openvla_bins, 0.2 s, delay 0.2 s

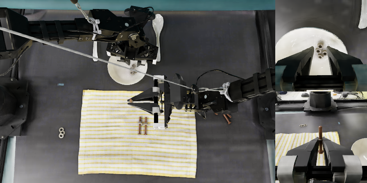R -13 32 714, -99 2 13, 2 -96 28, 4. L -14 -98 822, 2 28 96, 98 19 -7, 22. Camera 797, -1 -27 -96

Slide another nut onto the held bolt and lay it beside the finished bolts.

128 128 128 128 128 128 0 127 129 132 128 128 128 91
